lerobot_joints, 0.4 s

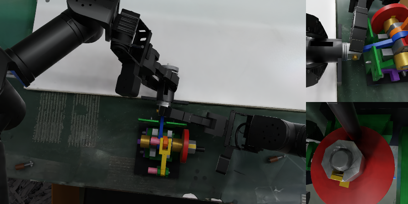R joints -84 -51 139 -106 41 0 -34, 339 -12 39, 20 95 -24, -8 26 96, 40. L joints -78 24 -90 -61 -13 -60 -53, 411 -9 48, -19 -48 -85, 7 86 -50, 50. Camera 203 9 893, 18 2 -98, 9 -100 0
{"right_j1.pos": -83.8, "right_j2.pos": -51.3, "right_j3.pos": 138.8, "right_j4.pos": -105.5, "right_j5.pos": 41.2, "right_j6.pos": -0.1, "right_j7.pos": -34.5, "right_grip.pos": 37, "left_j1.pos": -78.1, "left_j2.pos": 23.8, "left_j3.pos": -90.1, "left_j4.pos": -61.5, "left_j5.pos": -13.4, "left_j6.pos": -59.8, "left_j7.pos": -52.8, "left_grip.pos": 46}

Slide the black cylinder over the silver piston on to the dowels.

{"right_j1.pos": -83.8, "right_j2.pos": -51.3, "right_j3.pos": 138.8, "right_j4.pos": -105.5, "right_j5.pos": 41.2, "right_j6.pos": -0.2, "right_j7.pos": -34.5, "right_grip.pos": 0, "left_j1.pos": -77.5, "left_j2.pos": 25.6, "left_j3.pos": -90.0, "left_j4.pos": -65.4, "left_j5.pos": -13.4, "left_j6.pos": -57.6, "left_j7.pos": -53.2, "left_grip.pos": 8}
